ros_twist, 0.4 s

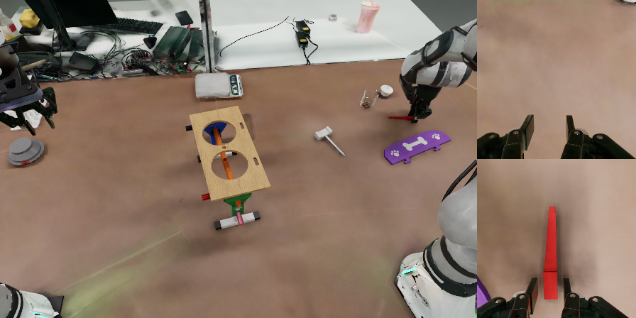R 595 -769 13, -1 -5 -100, 99 -14 0, 33. L 386 442 305, 0 0 -100, -41 91 0, 42. Camera -202 3 857, 62 -6 -79, -10 -99 0

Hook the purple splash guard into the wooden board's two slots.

right_twist: {linear: {x: -0.058, y: 0.041, z: 0.175}, angular: {x: 0.03, y: 0.01, z: 0.25}}
right_gripper: {position: 0.075}
left_twist: {linear: {x: 0.000, y: 0.000, z: 0.000}, angular: {x: 0.00, y: 0.00, z: 0.00}}
left_gripper: {position: 0.042}
